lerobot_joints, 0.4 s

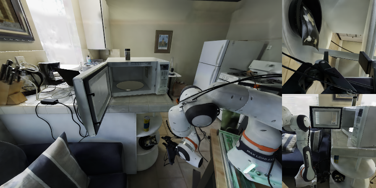R joints 23 76 -11 -124 -142 103 -69, 469 -104 203, 84 -43 -33, 30 -14 94, 56. Camera 323 587 982, 45 -79 -41, -86 -50 2
{"j1.pos": 23.1, "j2.pos": 76.3, "j3.pos": -11.2, "j4.pos": -123.9, "j5.pos": -141.5, "j6.pos": 102.9, "j7.pos": -68.9, "grip.pos": 64}

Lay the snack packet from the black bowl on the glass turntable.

{"j1.pos": 24.0, "j2.pos": 81.7, "j3.pos": -12.2, "j4.pos": -119.8, "j5.pos": -141.5, "j6.pos": 101.8, "j7.pos": -71.9, "grip.pos": 64}
